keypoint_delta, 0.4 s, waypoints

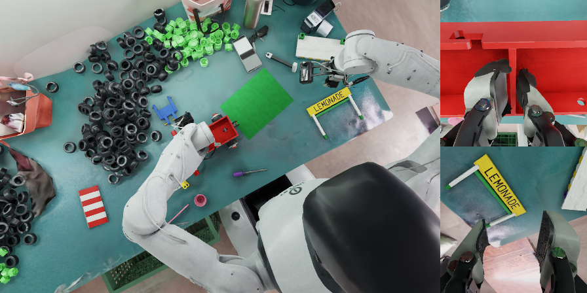R 378 1006 290, -1 100 0, 3 0 100, 50. L -76 1170 64, 0 100 0, 87 0 50, 5. Camera 1265, 0 100 4, 100 0 0

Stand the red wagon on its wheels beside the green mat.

R500500500500500495500500504 L499505499499500500508501506
